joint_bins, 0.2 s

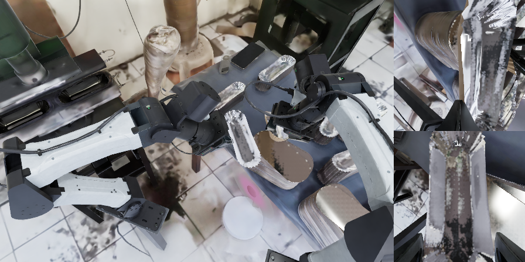R joints 28 95 94 -75 -8 25, 298 -77 211, 16 25 -96, 8 -97 -24, 63. L joints -42 59 57 -43 9 -80, 206 41 231, 42 -58 -70, 39 -58 72, 0. Camera -120 1 790, 49 19 -85, 36 -93 0

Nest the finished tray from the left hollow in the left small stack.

135 128 127 130 161 156 131 128 128 128 128 128 128 0
